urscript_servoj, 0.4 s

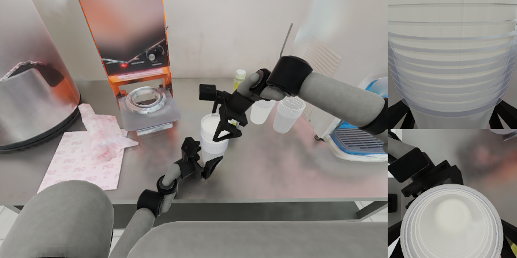R joints -39 44 -45 -127 6 55 -62, 455 -3 176, -1 50 -86, 100 0 -1, 89. L joints 28 25 -13 -118 6 -10 -39, 453 -2 65, 57 -82 1, -82 -57 -1, 72. Torso joints 692. Base. Camera 63 60 575, 69 0 -72, 0 -100 0
servoj([-0.6845, 0.7608, -0.7807, -2.2182, 0.1021, 0.9582, -1.0764]) # right
rq_move(4) # right
servoj([0.4927, 0.4292, -0.2193, -2.0569, 0.1000, -0.1678, -0.6881]) # left
rq_move(50) # left
set_torso([0.692])
set_base([0.000, 0.000, 0.0000])

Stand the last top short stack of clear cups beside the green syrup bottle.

servoj([-0.6851, 0.7603, -0.7815, -2.2179, 0.1017, 0.9588, -1.0755]) # right
rq_move(34) # right
rq_move(64) # left
set_base([0.000, 0.000, 0.0005])
